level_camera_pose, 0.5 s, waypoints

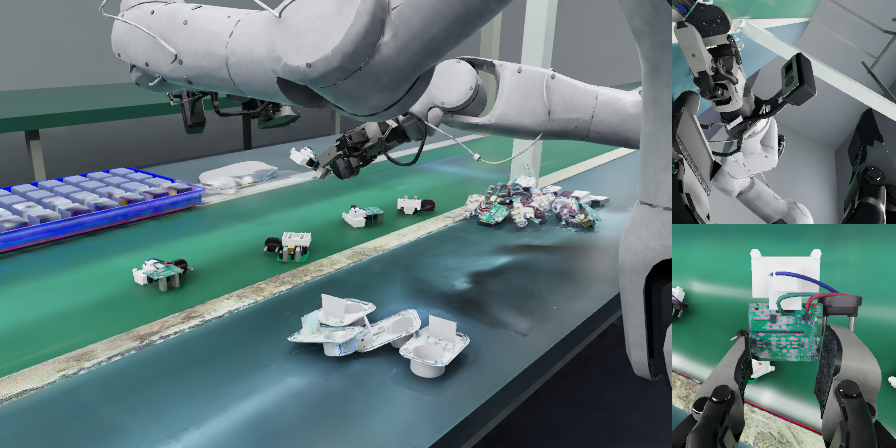R -13 220 1021, -84 50 21, 42 35 84, 44. L -83 89 948, 51 30 81, -20 -87 45, 91. Camera 355, 0 31 95, 100 0 0
R497555505416550521542535584044 L479522487551530581480413545091

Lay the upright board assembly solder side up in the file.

R497568509451580536566507575029 L479522487550530581480413545092
